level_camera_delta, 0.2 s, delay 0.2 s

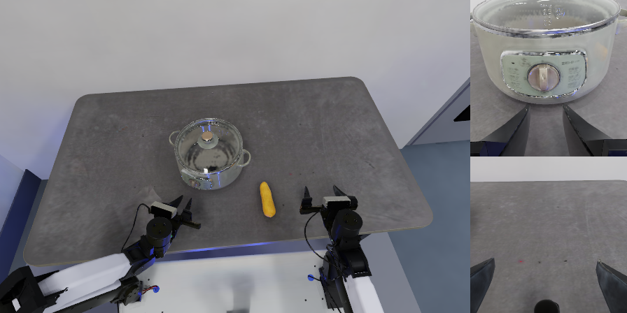R 264 749 357, -7 28 96, 100 5 6, 88. L -166 767 328, 29 34 90, 95 2 -31, 26. Camera 869, -1 84 54, 100 1 0

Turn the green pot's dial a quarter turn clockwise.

L502496502501499499501
